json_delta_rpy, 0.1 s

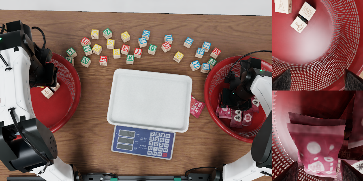R 287 -325 50, -4 1 -100, -14 -99 0, 50. L 320 343 185, -1 0 -100, 0 -100 0, 62. Camera 27 70 913, 35 -4 -94, -1 -100 4

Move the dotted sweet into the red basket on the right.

{"right": {"position": {"x": 0.3, "y": 0.2, "z": -0.5}, "grip": 0.50}}
